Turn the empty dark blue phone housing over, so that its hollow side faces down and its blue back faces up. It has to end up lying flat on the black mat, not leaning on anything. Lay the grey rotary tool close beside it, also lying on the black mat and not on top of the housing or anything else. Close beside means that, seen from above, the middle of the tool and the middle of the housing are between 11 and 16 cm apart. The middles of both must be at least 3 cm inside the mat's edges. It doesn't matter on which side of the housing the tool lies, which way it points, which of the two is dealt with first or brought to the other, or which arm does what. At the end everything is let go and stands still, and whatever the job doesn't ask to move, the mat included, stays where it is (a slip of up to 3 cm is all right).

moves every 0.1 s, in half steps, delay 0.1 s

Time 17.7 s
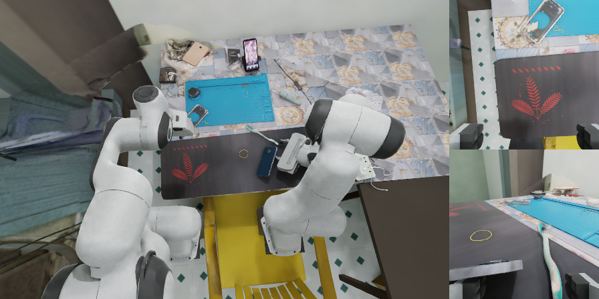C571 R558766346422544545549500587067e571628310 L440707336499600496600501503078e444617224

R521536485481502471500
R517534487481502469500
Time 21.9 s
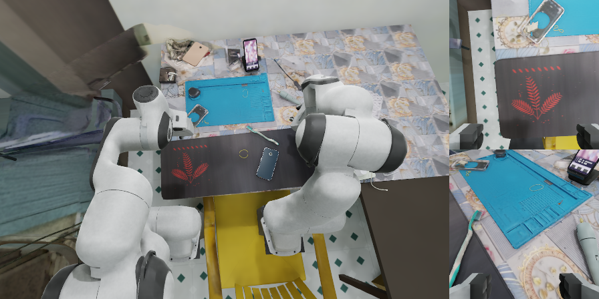C571 R576746385454583530553499585057e562619298 L440707336499600496600501503078e444617224

R501534612487500483500
R501536614487500481500
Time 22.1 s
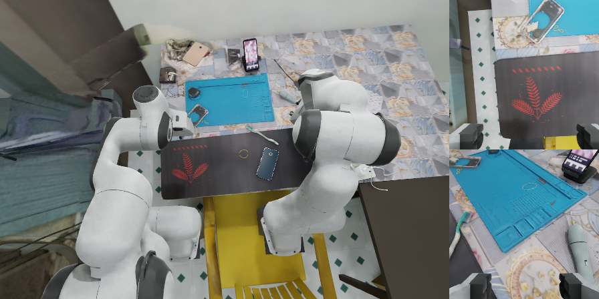C571 R577746391457586528554500584057e562621302 L440707336499600496600501503078e444617224

R501538612487500481500
R501546614485500479500
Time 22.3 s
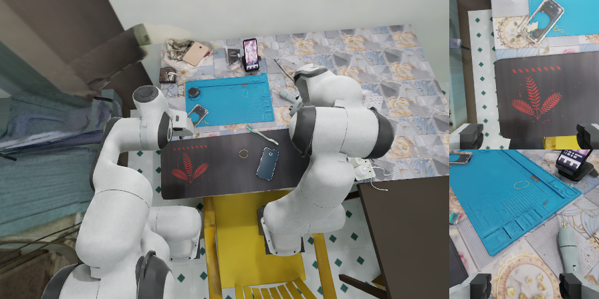C571 R577746400461589525554500584057e560625307 L440707336499600496600501503078e444617224

R503552610485500479500
R505554602485500479500
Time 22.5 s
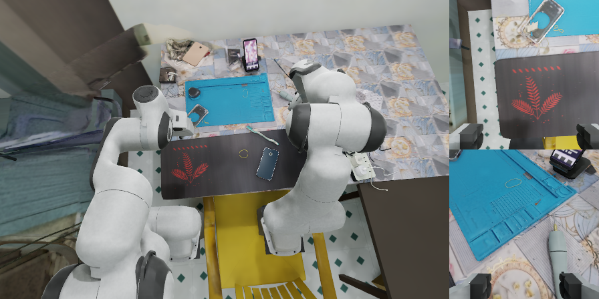C571 R577747407465591523554500584057e559628312 L440707336499600496600501503078e444617224

R504552584487500481500
R503556566487500483500
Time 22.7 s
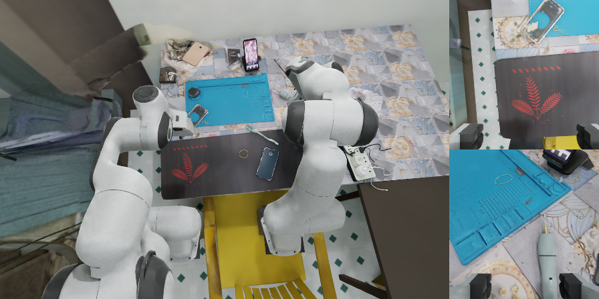C571 R578749413469593521555500584057e558631316 L440707336499600496600501503078e444617224

R502558552487500483500
R500558542489500485500
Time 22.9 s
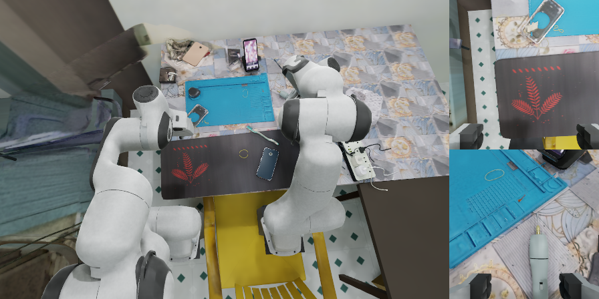C571 R578752416473594519556500583057e557634319 L440707336499600496600501503078e444617224

R498554536489500485500
R499548530491498488500
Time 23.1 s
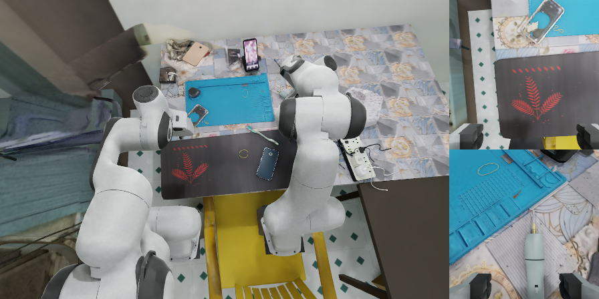C571 R578753418475595517556500583057e556636321 L440707336499600496600501503078e444617224

R499544528491498488500
R499540526493498488500
